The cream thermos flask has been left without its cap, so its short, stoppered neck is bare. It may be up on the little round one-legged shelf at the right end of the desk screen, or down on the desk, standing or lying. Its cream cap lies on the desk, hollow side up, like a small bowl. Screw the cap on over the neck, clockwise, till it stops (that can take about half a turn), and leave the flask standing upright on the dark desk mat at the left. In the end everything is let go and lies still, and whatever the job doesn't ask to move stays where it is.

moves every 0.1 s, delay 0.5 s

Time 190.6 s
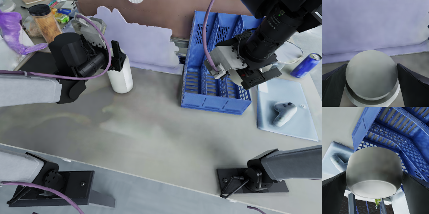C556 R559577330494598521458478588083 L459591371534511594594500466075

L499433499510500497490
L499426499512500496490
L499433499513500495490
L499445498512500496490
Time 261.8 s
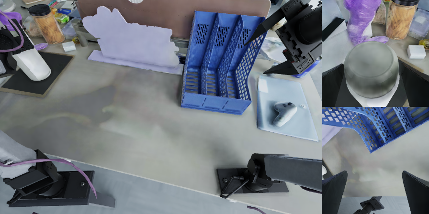C556 R564564332489582556562550439087 L358590384454509588589500546087

L528467450
L520482465
L511498481
L505518492496501498500
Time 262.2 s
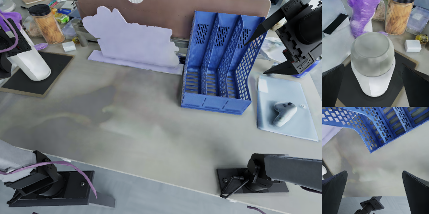C556 R564564332489582556562550439087 L364584374454511588589500546087

L504525495494501497500
L504523495494501497500
L503522495495500497500
L503522495495500497500
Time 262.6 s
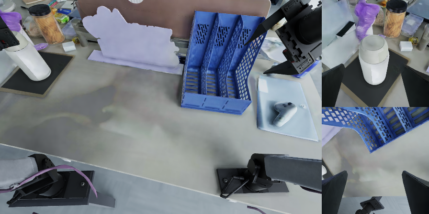C556 R564564332489582556562550439087 L370570362454508588589500546087

L503521495495500497500
L503521495495500497500
L504521495495500497500
L504521495495500497500
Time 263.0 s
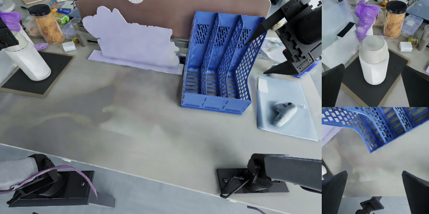C556 R564564332489582556562550439087 L370569361454507589589500546087

L504521495495501497500
L504521495495501497500
L504521495495501497500
L503521495495500497500
L500500500500500500500
L500500500500500500500
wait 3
L500500500
hold
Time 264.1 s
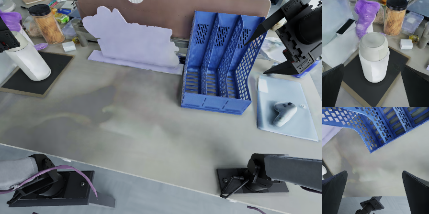C556 R564564332489582556562550439087 L371571361454509588589500546087

hold
hold
hold
hold
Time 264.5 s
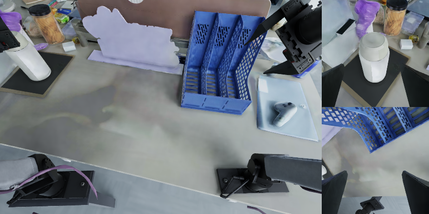C556 R564564332489582556562550439087 L371571361454509588589500546087

hold
hold
hold
hold
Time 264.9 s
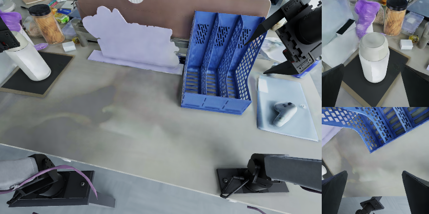C556 R564564332489582556562550439087 L371571361454509588589500546087

hold
hold
hold
hold
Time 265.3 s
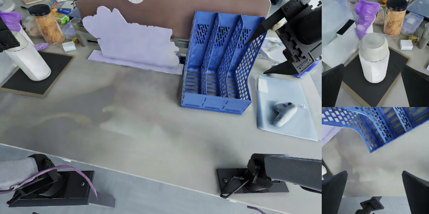C556 R564564332489582556562550439087 L370570361454508588589500546087

done
